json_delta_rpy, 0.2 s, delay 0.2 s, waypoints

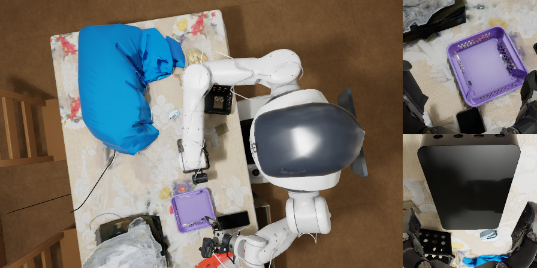R 356 15 103, 1 0 -100, 100 3 1, 120. L 361 342 226, 79 -22 -57, -29 -96 -2, 120. Camera 304 -39 1348, 0 -4 -100, -99 15 0

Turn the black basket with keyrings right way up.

{"right": {"position": {"x": -2.3, "y": -1.7, "z": -36.0}, "rotation": {"roll": 0.1, "pitch": 0.5, "yaw": -0.5}}}
